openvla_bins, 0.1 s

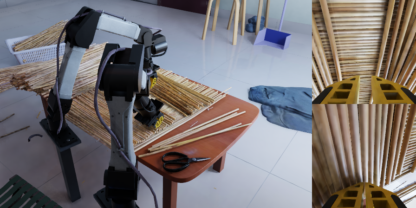R 6 71 1090, 38 55 74, 62 -75 23, 0. L -34 -76 1254, 8 82 57, 71 -45 54, 12. Camera 671, 0 -85 -53

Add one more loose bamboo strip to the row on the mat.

128 128 128 128 128 128 0 130 130 131 131 130 127 31
